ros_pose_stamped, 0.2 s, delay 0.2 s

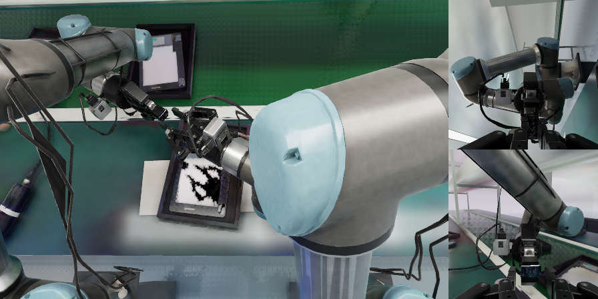R 404 133 202, 57 81 -17, 82 -58 0, 39. L 426 162 195, -56 -81 17, -9 -15 -98, 15. Camera 74 -14 779, 40 3 -91, 0 -100 -4
right_pose: {position: {x: 0.4045, y: 0.1328, z: 0.2021}, orientation: {x: -0.679, y: -0.353, z: -0.571, w: 0.296}}
right_gripper: {position: 0.0391}
left_pose: {position: {x: 0.4264, y: 0.1616, z: 0.1952}, orientation: {x: -0.194, y: -0.613, z: 0.732, w: 0.227}}
left_gripper: {position: 0.0151}

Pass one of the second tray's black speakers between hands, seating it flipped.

right_pose: {position: {x: 0.4104, y: 0.1384, z: 0.1992}, orientation: {x: -0.678, y: -0.359, z: -0.570, w: 0.294}}
right_gripper: {position: 0.0395}
left_pose: {position: {x: 0.4264, y: 0.1616, z: 0.1944}, orientation: {x: -0.193, y: -0.613, z: 0.732, w: 0.227}}
left_gripper: {position: 0.0000}
